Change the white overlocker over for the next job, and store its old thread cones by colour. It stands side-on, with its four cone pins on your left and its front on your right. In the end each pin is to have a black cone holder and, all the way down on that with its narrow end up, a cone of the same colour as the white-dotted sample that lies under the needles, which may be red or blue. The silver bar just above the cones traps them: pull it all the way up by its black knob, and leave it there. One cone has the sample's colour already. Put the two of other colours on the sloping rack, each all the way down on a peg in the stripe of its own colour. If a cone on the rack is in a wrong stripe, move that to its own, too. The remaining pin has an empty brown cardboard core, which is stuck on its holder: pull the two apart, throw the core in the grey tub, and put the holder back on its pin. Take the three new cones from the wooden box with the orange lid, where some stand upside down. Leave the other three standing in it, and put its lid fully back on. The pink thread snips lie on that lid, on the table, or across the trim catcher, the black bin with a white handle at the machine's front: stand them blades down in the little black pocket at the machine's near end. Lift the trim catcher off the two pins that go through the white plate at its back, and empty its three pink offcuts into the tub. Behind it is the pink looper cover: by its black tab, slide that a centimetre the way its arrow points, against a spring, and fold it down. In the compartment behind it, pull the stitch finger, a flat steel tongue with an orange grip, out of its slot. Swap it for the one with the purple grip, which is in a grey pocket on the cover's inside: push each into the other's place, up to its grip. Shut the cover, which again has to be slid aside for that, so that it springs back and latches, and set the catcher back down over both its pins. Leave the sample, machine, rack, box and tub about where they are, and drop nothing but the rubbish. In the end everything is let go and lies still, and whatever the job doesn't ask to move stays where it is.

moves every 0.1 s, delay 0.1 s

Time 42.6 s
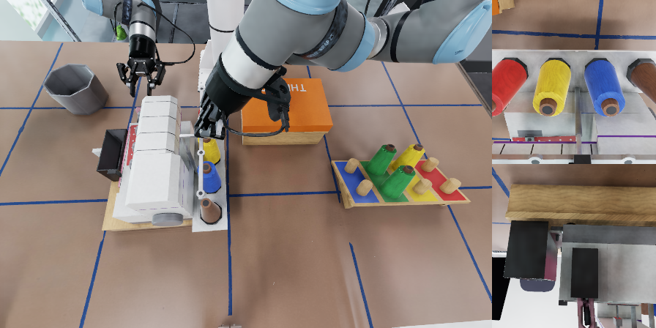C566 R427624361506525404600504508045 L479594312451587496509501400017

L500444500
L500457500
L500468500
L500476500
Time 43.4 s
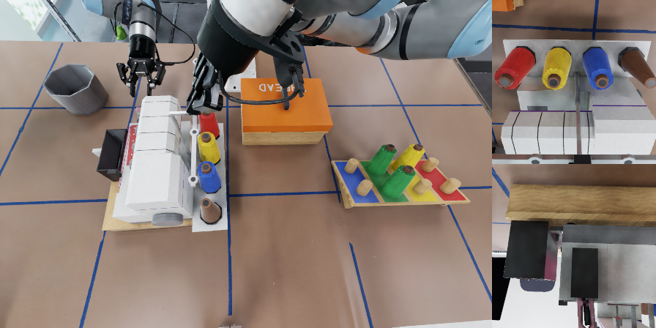C566 R427624361506525404600504508045 L479576312451587496509501400017

L500491500
L500491500
L499491500
L499491499
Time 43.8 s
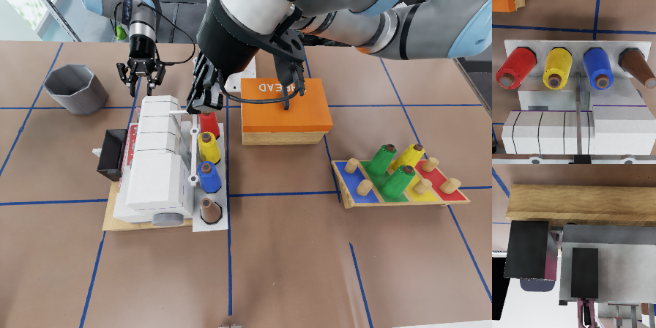C566 R427624361506525404600504508045 L479576312452587497509501400017

L499491499
L499491499
L499491499
L499491499
L499491499
L499491499
L499491499
L499491499499501501523
L499491499499501501523
L499491499499501501523
L499491499498501501523
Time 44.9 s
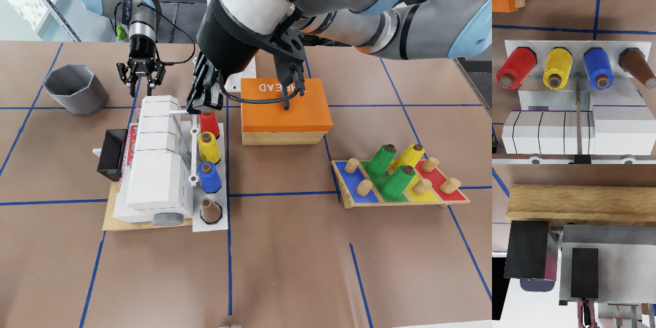C566 R427624361506525404600504508045 L479575312451587497509501400020

L516495500499500500518
L534501502
L544519497501500500508
L548537492501500500508
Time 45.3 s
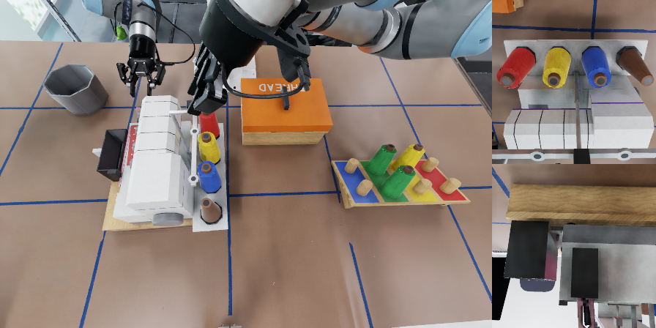C566 R427624361506525404600504508045 L482574312451587496508500400040

L534560484501501500521
L519579477500502500521
L507588473500503500526
L498593473499503501524
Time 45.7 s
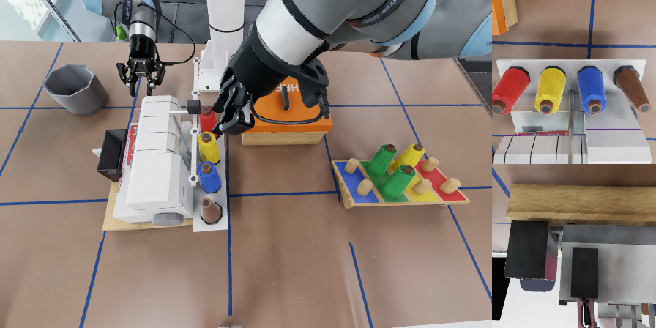C566 R427624361506525404600504508045 L490586309451587497508501400052

L496581477499503501519
L496569481499503501515
L498548487500502500508
L499531492500501500505
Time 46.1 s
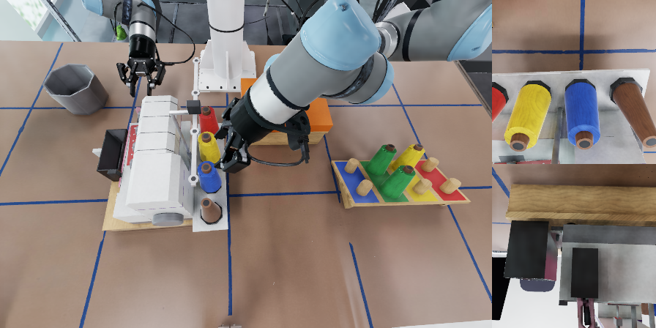C566 R427624361506525404600504508045 L489605303450586497505500400073

L500517496
L500508498
L500503500
hold
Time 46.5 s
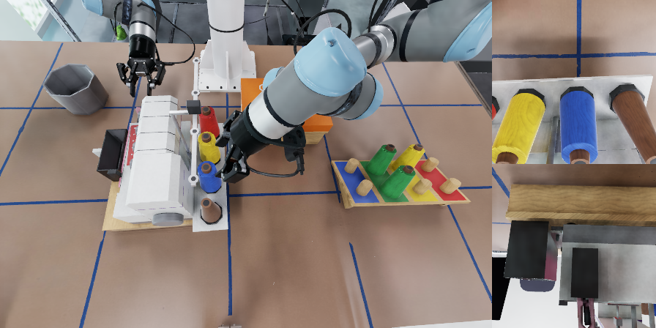C566 R427624361506525404600504508045 L489611302450586498504500400076

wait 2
L493513500
L486526499
L481535499
L477540499
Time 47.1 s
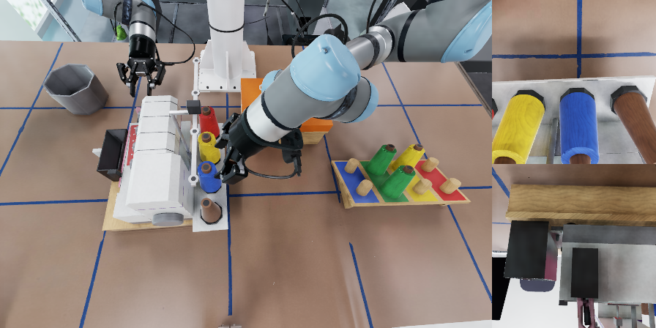C566 R427624361506525404600504508045 L488614302450587498504500400076

L477539499
L478536499
L484526499
L489517500
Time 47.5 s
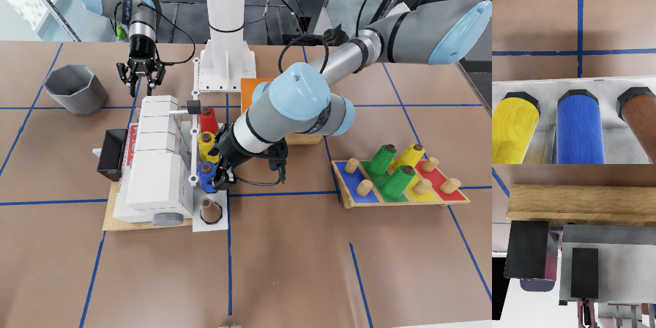C566 R427624361506525404600504508045 L483623301450587498504500400076

L494509500500500500460
L497504500500500500460
L498501500500500500460
hold
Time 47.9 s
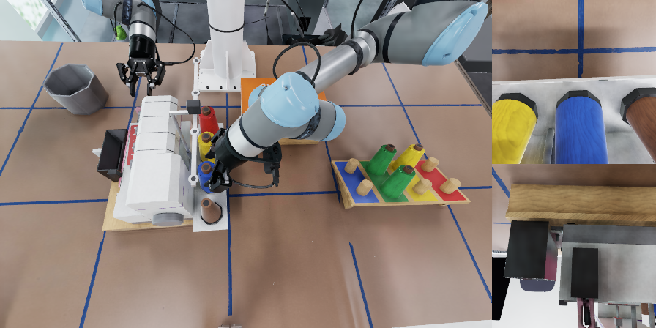C566 R427624361506525404600504508045 L481626301450587498504500400070

L499499500500500500460
L499499500500500500460
L500499500500500500460
L500499500500500500460
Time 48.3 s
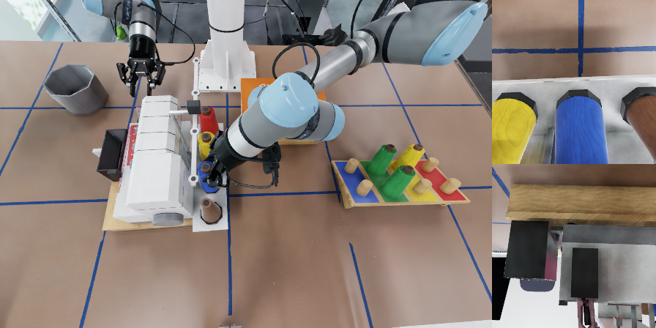C566 R427624361506525404600504508045 L480626301450587498504500400049

L500500500500500500460
hold
L500483500
L500466500
L500450500
L501440499
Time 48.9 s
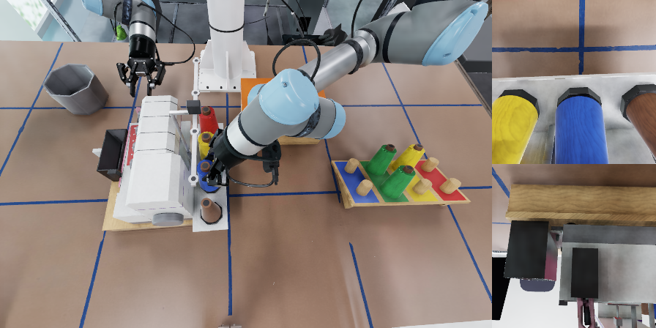C566 R427624361506525404600504508045 L480624302450587498504500400049

L504443500
L506449501
L528468507498500500490
L548485513496500500490
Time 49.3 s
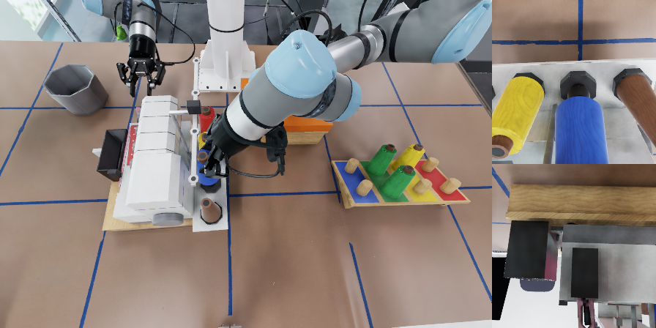C566 R427624361506525404600504508045 L481610302450587498504500400049

L571501520494500500490
L587512525493500500490
L596517528492500499490
L601519529492500499490
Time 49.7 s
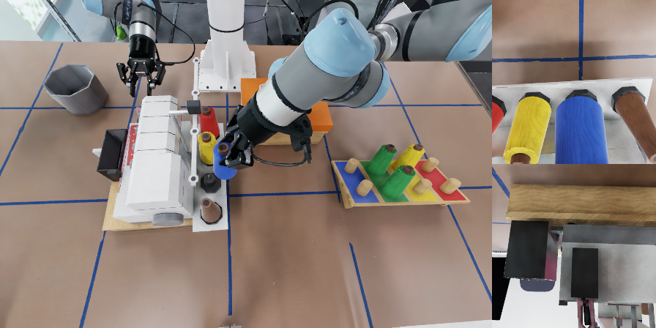C566 R427624361506525404600504508045 L495609306450586494504496400049

L603520530492500499490
L604520531492500500490
L605520531492500500490
L605520531491500500490
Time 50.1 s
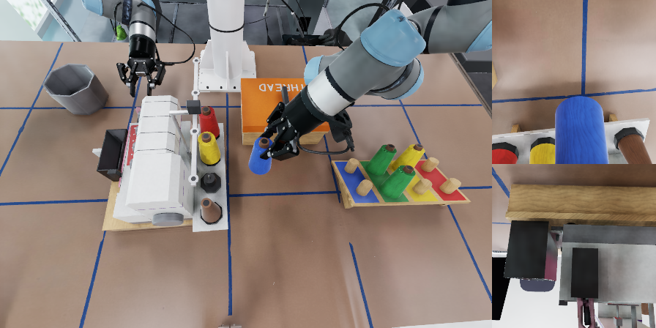C566 R427624361506525404600504508045 L519614313450586489504489401049

L605520532491500500490
L605520532491500499490
L604520532491500499490
L604520532491499499490
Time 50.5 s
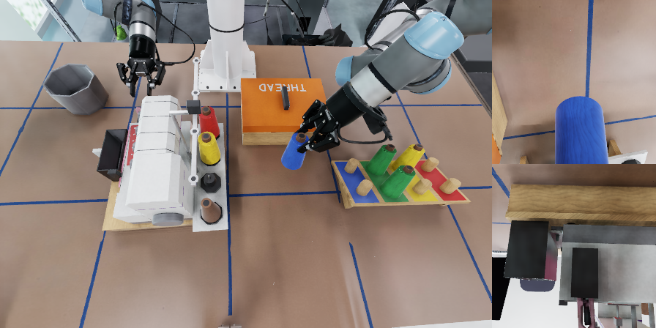C566 R427624361506525404600504508045 L544619320450585483504482402049

L604520532491499499490
L604520532492499500490
L604519532492500500490
L604519532492500500490
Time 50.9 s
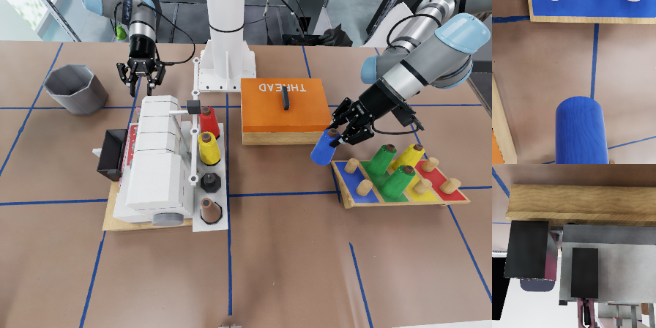C566 R427624361506525404600504508045 L568624328451584476504475403049

L601522530492500500490
L599527528492500499490
L576533517494500499490
L554538507495500499490
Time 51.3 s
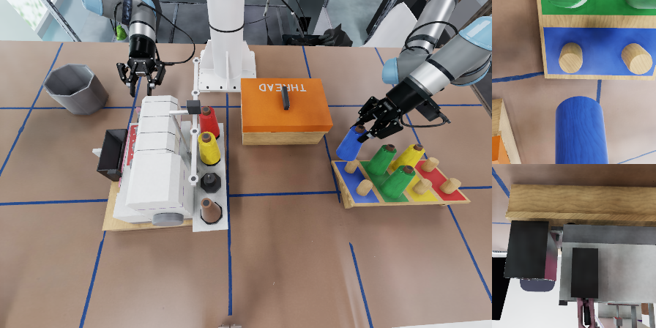C566 R427624361506525404600504508045 L592629335451582471504469405049

L533530502
L518522499
L510513500
L506507500
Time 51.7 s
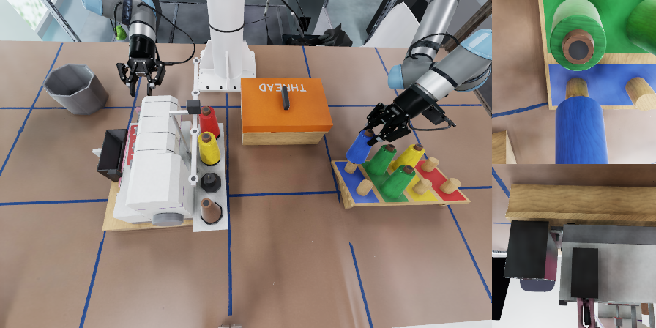C566 R427624361506525404600504508045 L602636336451581468504466406049

L504504500
L503502501
L502502501
hold
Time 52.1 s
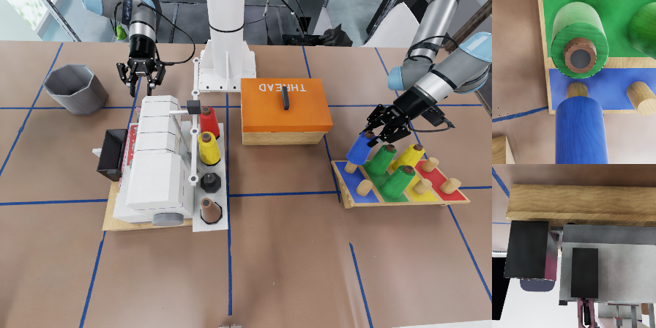C566 R427624361506525404600504508045 L603637336451581468504465406049

hold
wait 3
L500503499
L501507499
L500509497
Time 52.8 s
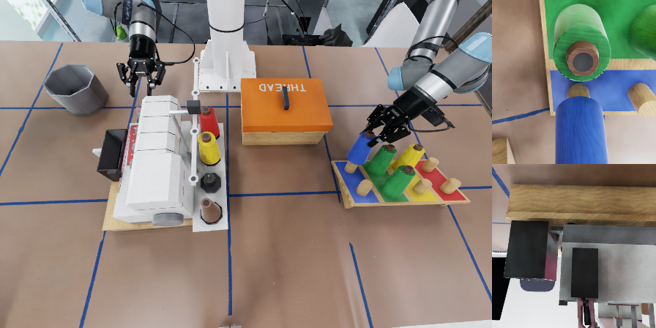C566 R427624361506525404600504508045 L603638336452581468504465406049

L498511496
L496511495
L495511495
L496515493
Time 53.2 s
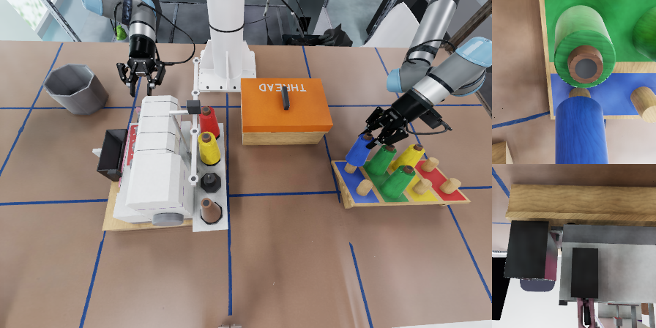C566 R427624361506525404600504508045 L603641335452581468504465406049

L498519492
L500523490
L501527489
L501525490
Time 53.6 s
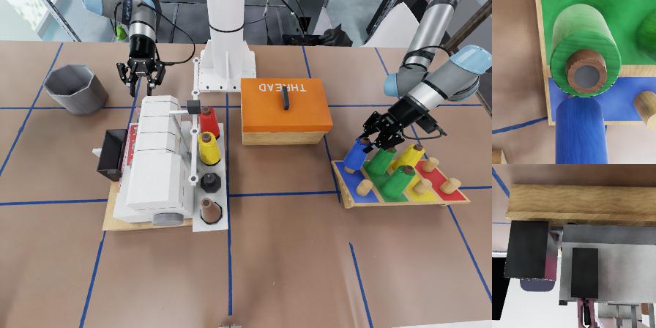C566 R427624361506525404600504508045 L603645334452581468504465406049

L500521491
L500514494
L499509496
L499505498
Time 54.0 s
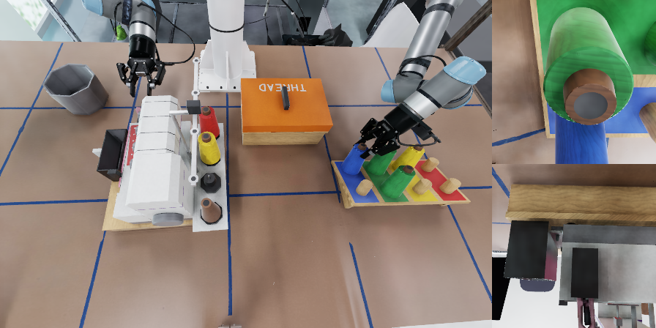C566 R427624361506525404600504508045 L603650332452581468504465406049

L499502498
hold
hold
hold
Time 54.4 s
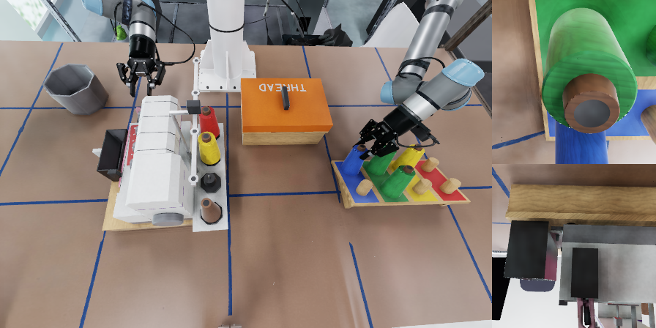C566 R427624361506525404600504508045 L603651331451581468504465406049

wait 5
L500500500500500500521
L500500500500500500521
L500500500500500500521
L500500500500500500521
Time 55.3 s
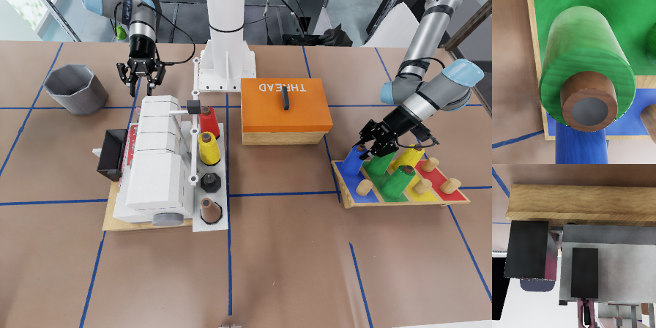C566 R427624361506525404600504508045 L603651331451581468504465406050

L508485506500500500519
L517471512
L500456513502500500500
L480448513504500500500
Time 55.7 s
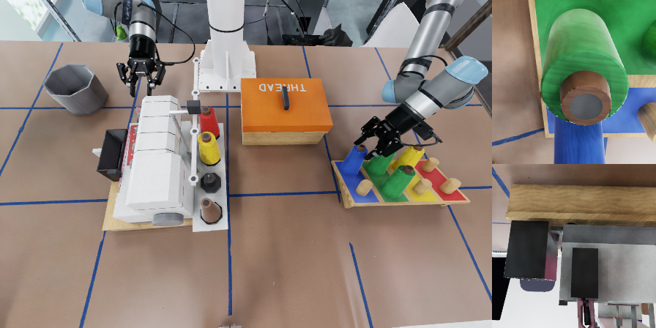C566 R427624361506525404600504508045 L604648332451581468504465406070

L449451507506500500500
L424457501508500501500
L407464496509500501500
L395469494509500501500
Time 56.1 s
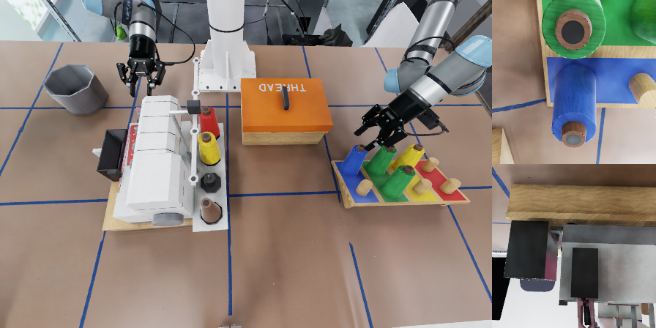C566 R427624361506525404600504508045 L595637334451583472504470405070

L390472492509500501500
L387473492509500500500
L387473492509500500500
L386473491509500500500
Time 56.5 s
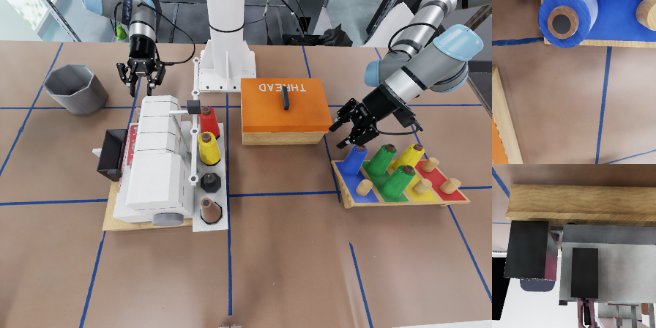C566 R427624361506525404600504508045 L569630331451584478504477403070

L386473491509500500500
L386473491509500501500
L386473492510500501505
L386474492510500501505
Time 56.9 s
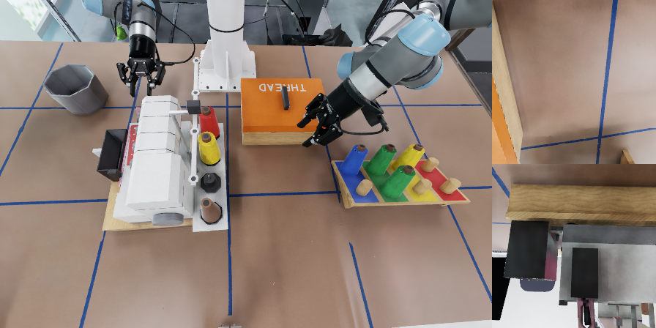C566 R427624361506525404600504508045 L542623329451585484504484401070

L386475491510500500505
L386475491510500500505
L390475492509500500500
L394476492509500500500
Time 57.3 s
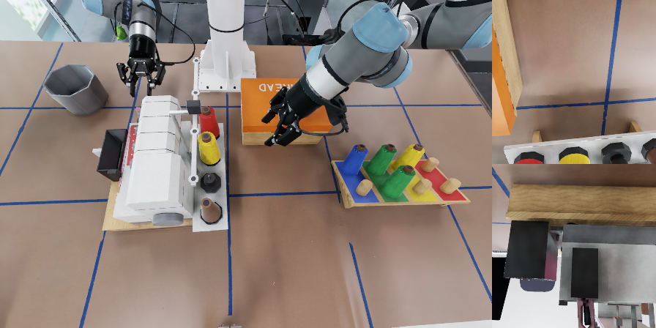C566 R427624361506525404600504508045 L515617326450586491505492400075

L411480494507500500500
L427483495506500500500
L450489497504500500500
L469493499
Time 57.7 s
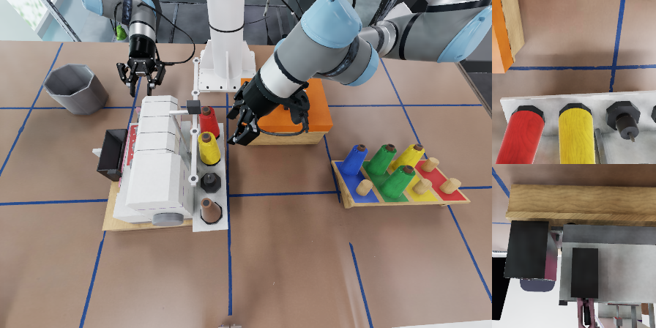C566 R427624361506525404600504508045 L493612324450587496505498400075

L483497500
L491499501
L495500501
L497501501
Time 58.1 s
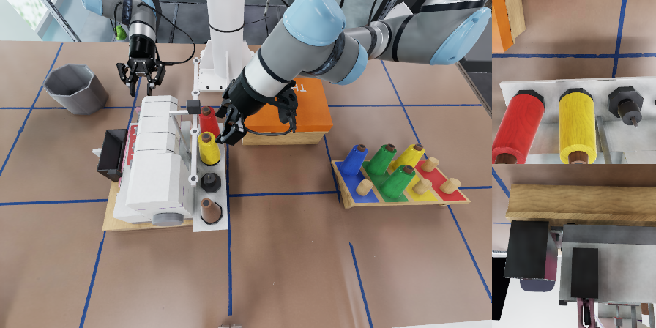C566 R427624361506525404600504508045 L488611324450587498505500400075

L498501501
hold
hold
hold
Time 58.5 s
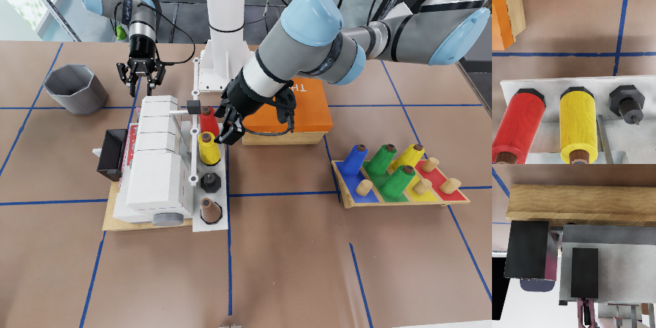C566 R427624361506525404600504508045 L487611324450587498505500400075

hold
L494513500
L487526500500501501500
L482535499
L478540499
L478539499
L479536499
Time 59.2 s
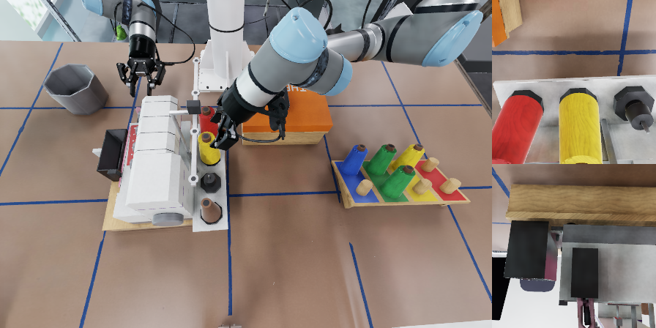C566 R427624361506525404600504508045 L483618324450586498504501400075

L484526499
L490517499
L494509500499500500460
L497504500499500500460
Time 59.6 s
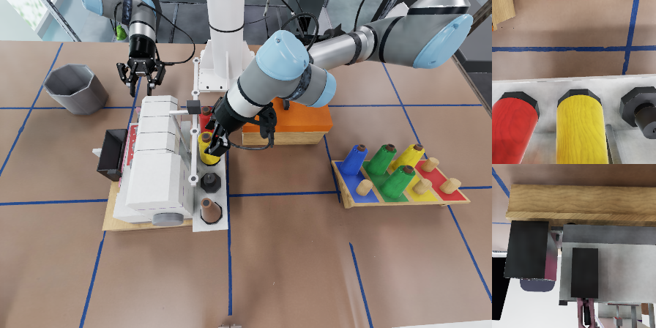C566 R427624361506525404600504508045 L479625324450586499504501400075

L498502500499500500460
hold
L500500499500500500460
L500500499500500500460
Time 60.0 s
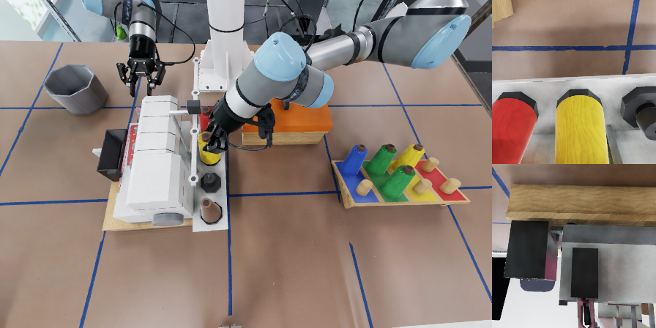C566 R427624361506525404600504508045 L478626324450586498504500400050

L500500499500500500460
L501500500500500500460
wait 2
L501483500
L501467500
L501451500
